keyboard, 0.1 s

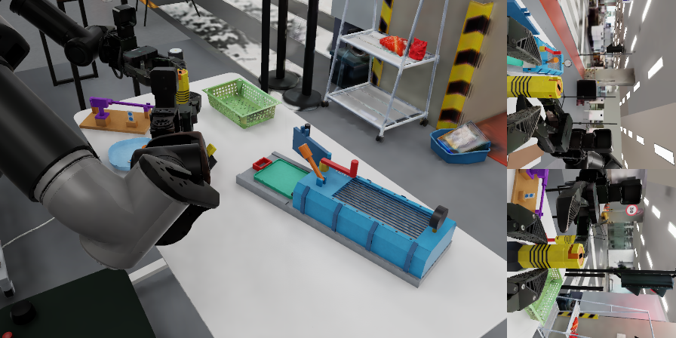R -165 501 976, 0 10 100, 100 -1 0, 33. L -180 471 1001, 71 0 -70, -70 0 -71, 58. Camera 722, 0 59 81, 100 0 0

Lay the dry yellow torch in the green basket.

R> x33 L> d3 s5
